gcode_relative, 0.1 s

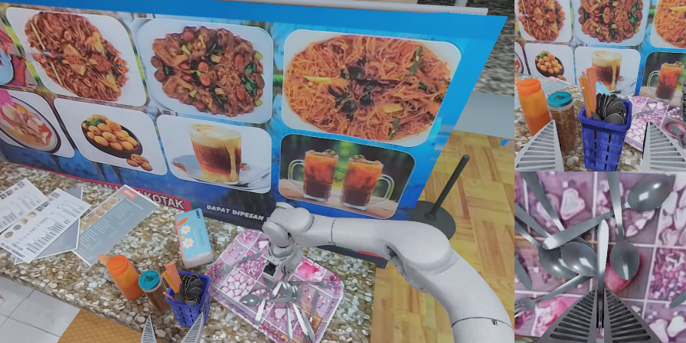R 550 -31 30, 13 -9 -99, 53 85 -1, 6. L 336 270 199, 93 3 -37, 4 -100 1, 119. Camera 20 46 1029, 71 1 -70, -1 -100 -3

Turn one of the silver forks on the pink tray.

T1 G91 G1 X-0.1 Y0.5 Z-0.6 A0.0 B0.0 C0.0 S0.0
